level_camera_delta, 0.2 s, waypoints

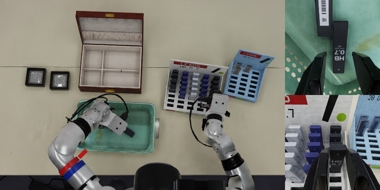R 248 1253 371, 15 35 92, 99 -1 -16, 19. L -132 1333 288, 2 100 -1, -55 1 -84, 34. Camera 1367, 0 96 28, 100 0 0

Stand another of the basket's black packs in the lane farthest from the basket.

R500503500500500500486 L499507500500499501499
